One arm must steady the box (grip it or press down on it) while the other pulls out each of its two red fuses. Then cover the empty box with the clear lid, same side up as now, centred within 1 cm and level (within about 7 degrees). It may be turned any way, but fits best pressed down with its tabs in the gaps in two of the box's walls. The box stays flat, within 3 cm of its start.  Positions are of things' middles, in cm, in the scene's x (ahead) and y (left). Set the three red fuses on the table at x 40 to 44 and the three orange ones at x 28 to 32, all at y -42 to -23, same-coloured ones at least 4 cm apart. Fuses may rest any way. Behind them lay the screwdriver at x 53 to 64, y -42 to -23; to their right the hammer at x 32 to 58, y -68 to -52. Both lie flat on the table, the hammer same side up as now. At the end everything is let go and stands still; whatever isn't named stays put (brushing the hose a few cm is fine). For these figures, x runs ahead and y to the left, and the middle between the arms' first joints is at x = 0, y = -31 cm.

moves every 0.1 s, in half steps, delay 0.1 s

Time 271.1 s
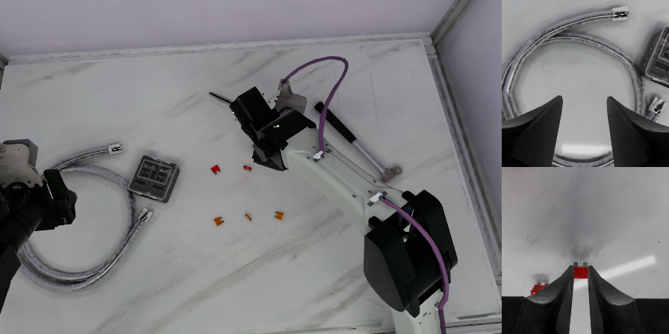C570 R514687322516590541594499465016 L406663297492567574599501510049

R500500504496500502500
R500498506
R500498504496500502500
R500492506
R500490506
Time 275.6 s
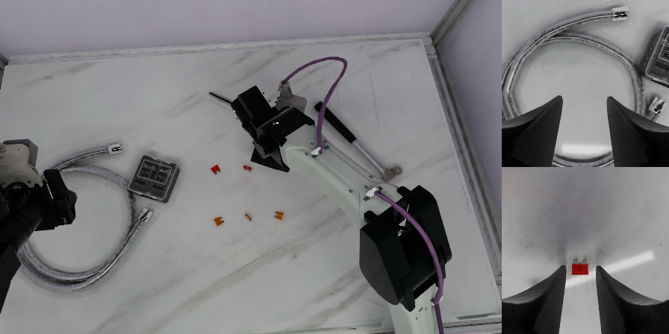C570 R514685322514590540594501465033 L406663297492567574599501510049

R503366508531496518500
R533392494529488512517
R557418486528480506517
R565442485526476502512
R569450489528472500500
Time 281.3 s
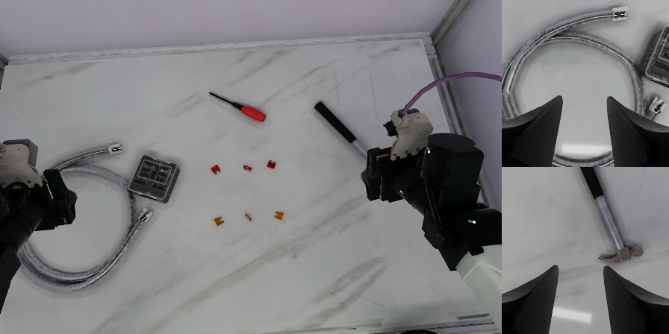C570 R562662307482567572597500523050 L406663297492567574599501510049

done
